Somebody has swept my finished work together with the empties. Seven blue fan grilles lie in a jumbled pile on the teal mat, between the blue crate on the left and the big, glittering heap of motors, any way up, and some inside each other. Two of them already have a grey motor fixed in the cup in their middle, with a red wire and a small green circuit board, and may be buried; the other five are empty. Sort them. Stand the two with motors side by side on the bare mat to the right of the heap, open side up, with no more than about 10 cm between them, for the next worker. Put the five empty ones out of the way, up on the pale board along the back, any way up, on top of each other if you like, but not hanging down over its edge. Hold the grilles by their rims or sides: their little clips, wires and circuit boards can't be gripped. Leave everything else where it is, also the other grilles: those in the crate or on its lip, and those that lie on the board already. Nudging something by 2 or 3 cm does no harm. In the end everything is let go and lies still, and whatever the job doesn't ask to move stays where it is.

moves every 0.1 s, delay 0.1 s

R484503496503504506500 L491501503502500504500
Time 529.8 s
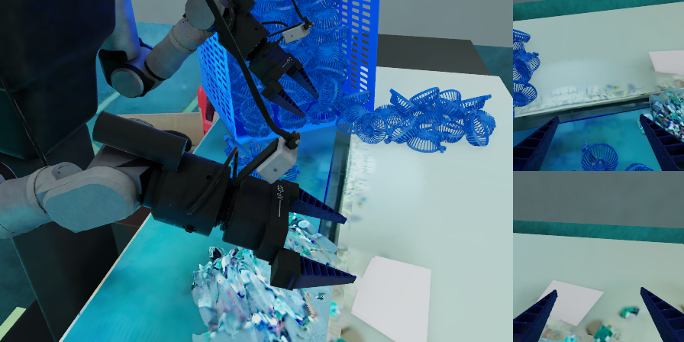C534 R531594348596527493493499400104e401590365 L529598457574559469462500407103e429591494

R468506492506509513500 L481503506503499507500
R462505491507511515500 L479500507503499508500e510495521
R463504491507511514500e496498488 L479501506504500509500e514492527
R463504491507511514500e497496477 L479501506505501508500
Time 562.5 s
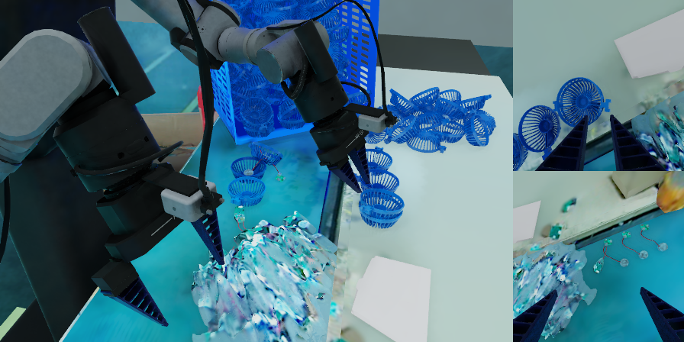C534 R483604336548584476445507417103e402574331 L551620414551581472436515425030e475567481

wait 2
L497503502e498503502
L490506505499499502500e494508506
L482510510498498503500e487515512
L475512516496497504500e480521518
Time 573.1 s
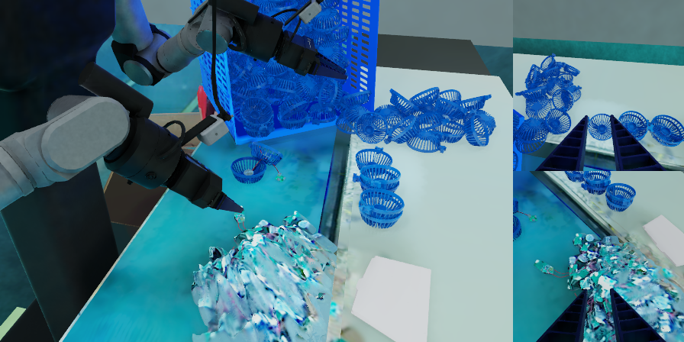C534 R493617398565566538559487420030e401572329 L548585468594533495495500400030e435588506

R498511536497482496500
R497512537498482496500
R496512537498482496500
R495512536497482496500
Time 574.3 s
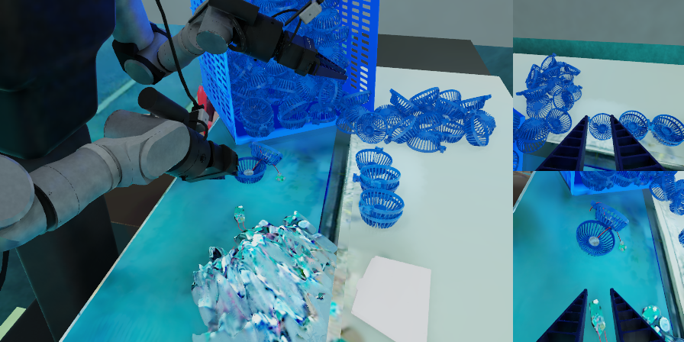C534 R485631443533563571593464488030e427572340 L548585469594533495495500400030e435587506

R494513536496482495500
R493513538496482496500
R498508521498490498500
R501503506499497499500
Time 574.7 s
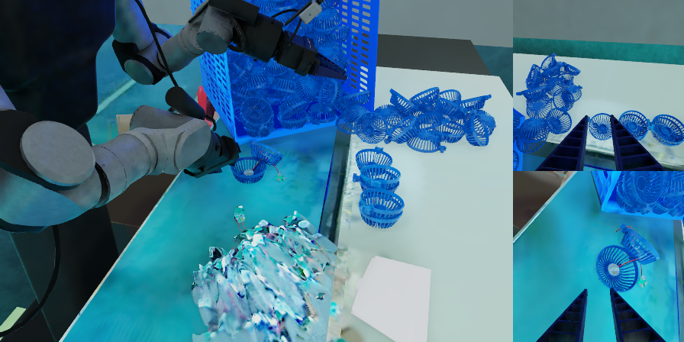C534 R482636458519564574590459513030e438570349 L548585469594533495495500400030e435587506

R501502499
hold
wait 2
R502508510
R504516521
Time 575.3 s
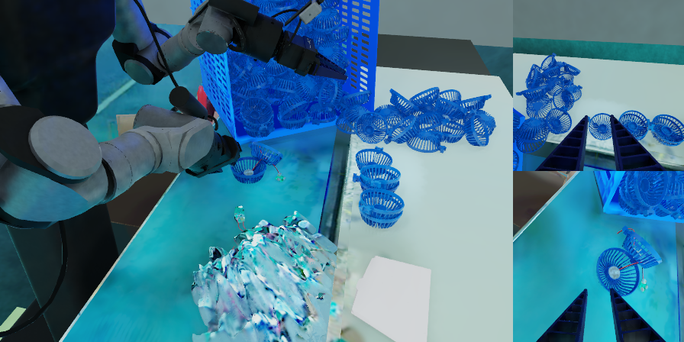C534 R483637459518565574590458514030e440570351 L548585469594533495495500400030e435587506

R504519526501500500500
R505520524
R503514516
R502508509
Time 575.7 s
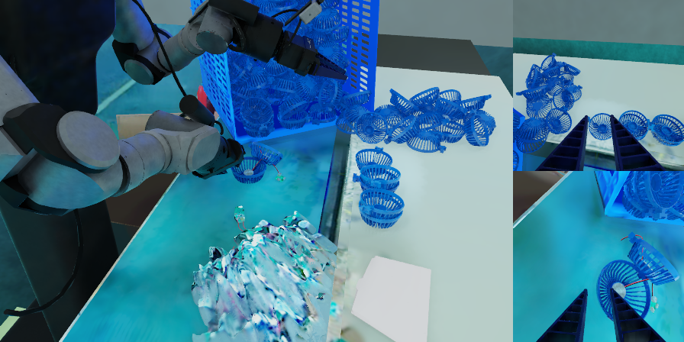C534 R484644468518564575590458514030e441573361 L548585469594533495495500400030e435587506

R502503503500500500470
R500500502501500500470
R500499501501500500484
R500500500500500500494
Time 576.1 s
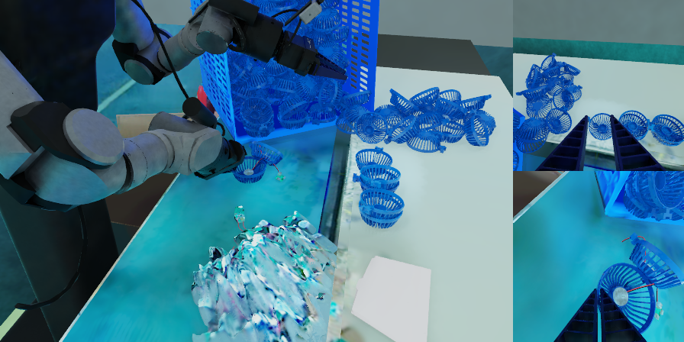C534 R485645470518564575590458514006e441573363 L548585469594533495495500400030e435587506

R500500500500500500495
R500500500500500500495
R496497495
R492495490
R489491486
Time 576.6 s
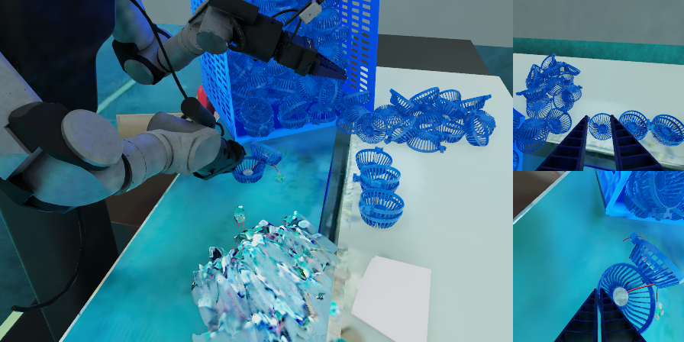C534 R484645468518564574589458514005e441573362 L548585469594533495495500400030e435587506

R488487487
R488475484
R487464481
R493474489
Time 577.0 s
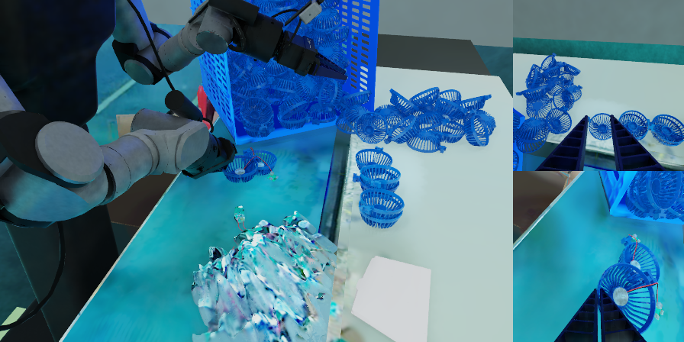C534 R479638461518565574590458514005e438572353 L548585469594533495495500400030e435587506

R496490499
hold
hold
hold
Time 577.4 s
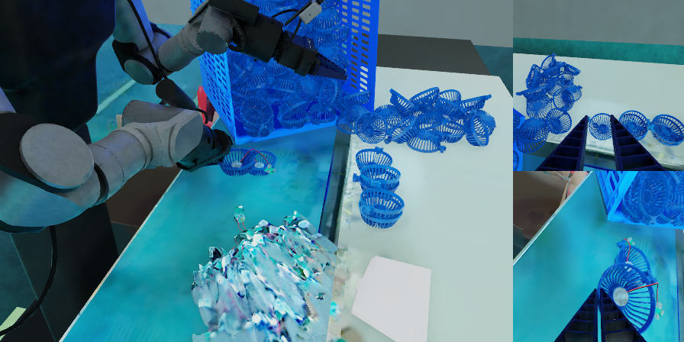C534 R478633460518564575589458514005e437571348 L548585469594533495495500400030e435587506

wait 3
R492482487500502500495
R484464474
R483467463501507499495
R486480455501513499495
R486495450501517501495
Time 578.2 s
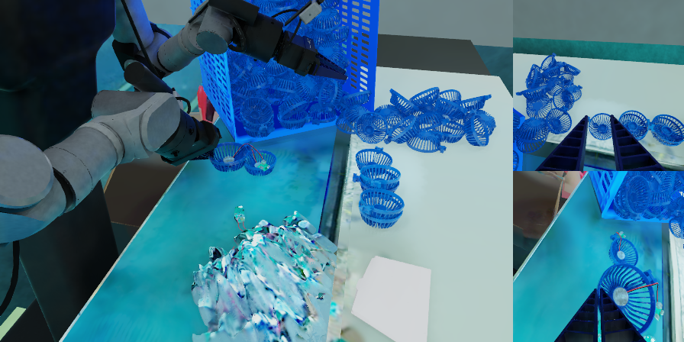C534 R474623447526564572590457506005e429568337 L548585469594533495495500400030e435587506

R489500451501518501495
R489504451500519501495
R491503452500519500495
R491503453501519501495
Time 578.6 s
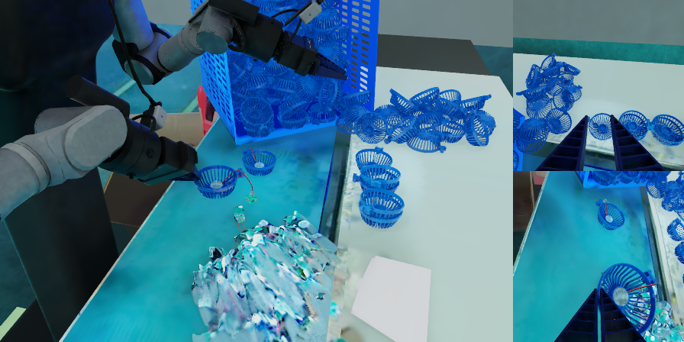C534 R471623426544564563588457482005e406568326 L548585469594533495495500400030e435587506

R491504453501519501495
R491504454501519500495
R491504455501519500495
R492504455500519501495
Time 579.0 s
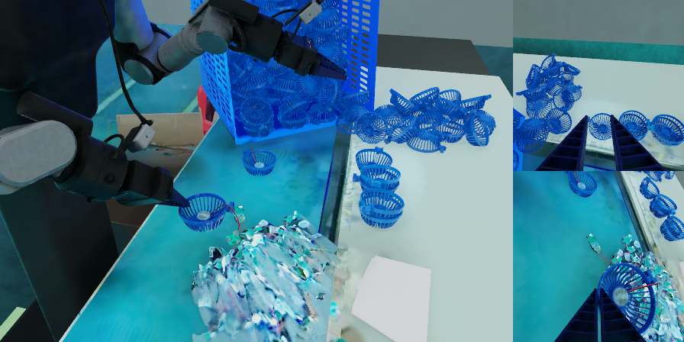C534 R468624406560563549580457457005e385565323 L548585469594533495495500400030e435587506

R493504455500519501495
R493504456500519500495e456492514
R492505455501519500495e458492517
R492504455501520500495
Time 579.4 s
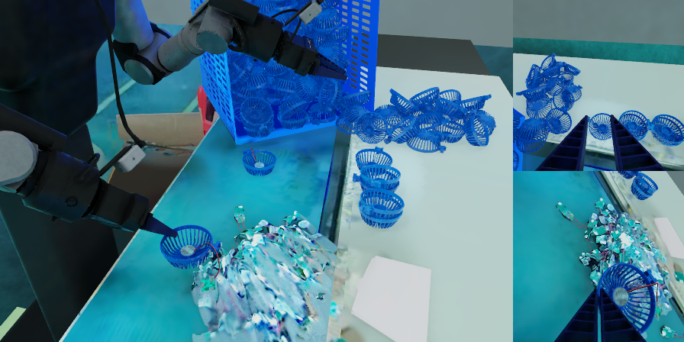C534 R466626387571563530565458437005e368561327 L548585469594533495495500400030e435587506

R492504454500520501495
R492505455500520501495
R493505454500520500495
R492506454500520500495
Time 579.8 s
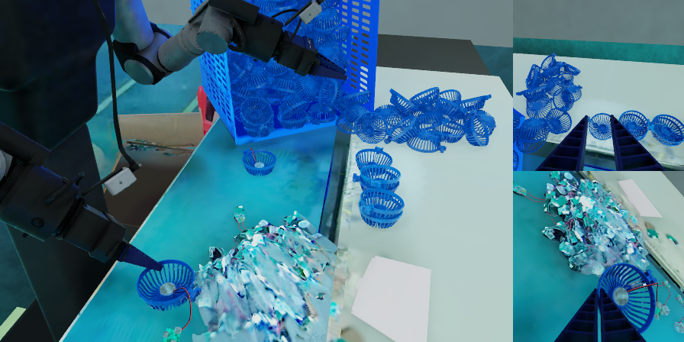C534 R463627365577563507541458419005e355558334 L548585469594533495495500400030e435587506

R492505453500519501495
R492505452500519501495
R492505451500520500495
R491506450500520500495
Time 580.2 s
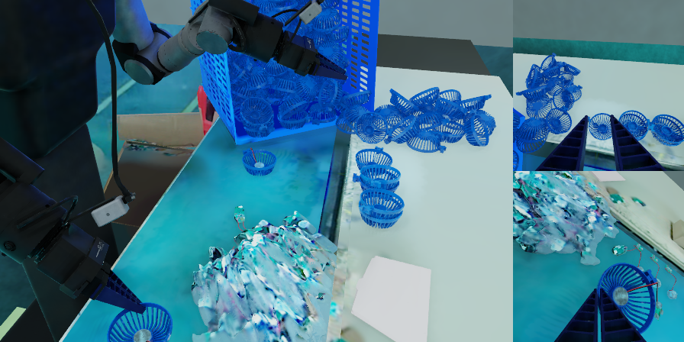C534 R460629346576564485517459410005e349559341 L548585469594533495495500400030e435587506

R491505449500520500495
R491505448500520500495
R491506448500519501495
R492508447500519500495
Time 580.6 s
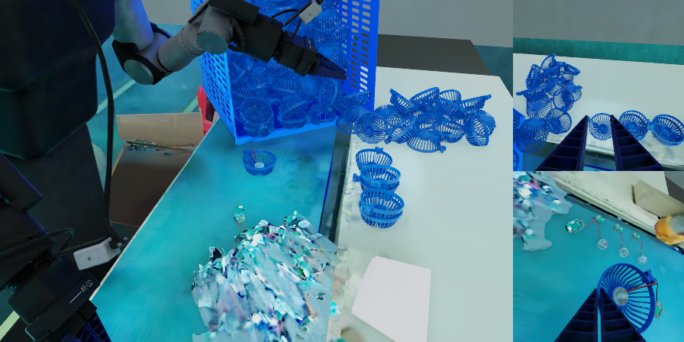C534 R457631327569564467494459409005e349561345 L548585469594533495495500400030e435587506

R493510446500519500495e510518509
R495522465500512500495e510519512
R499530484500505499495
R499522497
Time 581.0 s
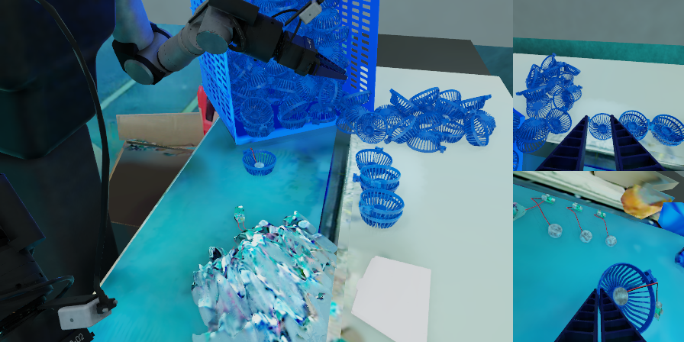C534 R455637309561563453475459412005e352567348 L548585469594533495495500400030e435587506

R500508500
R502501501
hold
hold
